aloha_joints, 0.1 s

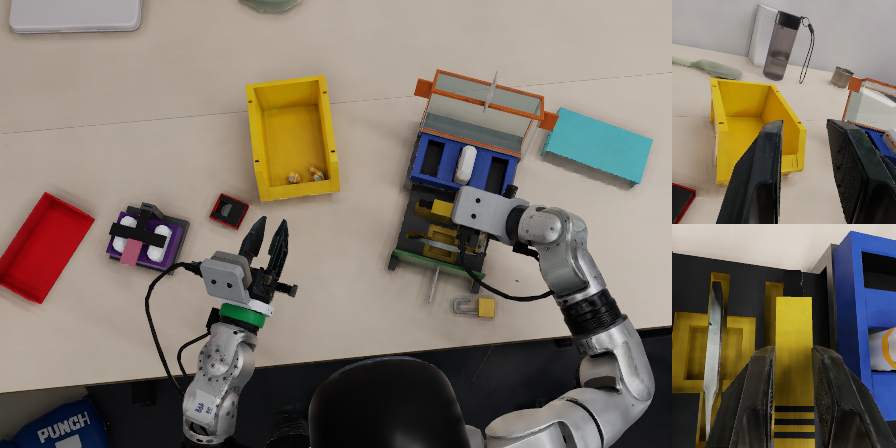R joints -26 -55 8 -4 8 25 56, 314 -185 52, 46 51 -72, 87 -44 24, 20. L joints -10 21 -1 -43 -44 35 5, 310 73 168, 89 -46 -1, -44 -86 28, 23. Camera 92 33 930, 26 -5 -96, -18 -98 0
[-0.169, 0.374, -0.015, -0.751, -0.776, 0.614, 0.083, 0.29, -0.448, -0.960, 0.135, -0.064, 0.134, 0.442, 0.980, 0.24]

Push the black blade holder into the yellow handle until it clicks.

[-0.169, 0.373, -0.015, -0.751, -0.776, 0.614, 0.083, 0.34, -0.447, -0.958, 0.133, -0.064, 0.131, 0.443, 0.982, 0.00]
